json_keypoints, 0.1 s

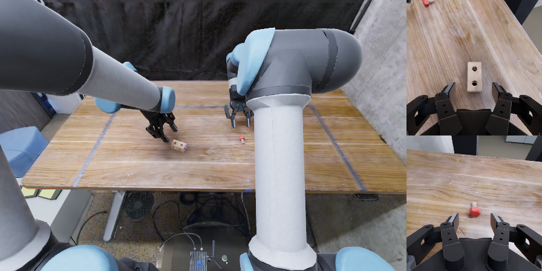R 572 -126 60, -71 -9 -70, -14 99 1, 52. L 499 172 73, -19 -46 -87, -92 39 0, 58. Camera -39 28 630, 69 1 -72, 1 -100 -1
{"right": {"points": [657.1, -115.4, 143.6, 577.1, -162.1, 59.2, 567.2, -90.8, 59.9]}, "left": {"points": [521.7, 227.2, 177.1, 462.9, 186.8, 73.1, 534.8, 156.6, 73.4]}}

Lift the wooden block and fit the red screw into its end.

{"right": {"points": [630.3, -110.5, 115.0, 553.0, -157.3, 30.6, 540.6, -98.5, 30.7]}, "left": {"points": [513.0, 209.6, 140.4, 459.5, 167.0, 36.4, 520.3, 141.3, 36.6]}}
